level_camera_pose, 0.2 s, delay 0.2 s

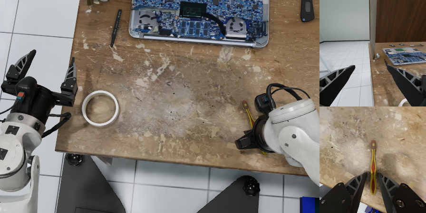R 224 946 157, -6 98 16, 94 1 34, 29. L -231 851 305, 21 31 93, 98 0 -22, 82. Camera 967, 0 97 23, 100 0 0
R556737289494598516594501534029 L442713326521531593598500478082

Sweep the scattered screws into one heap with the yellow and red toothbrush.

R557737289494598516594500534000
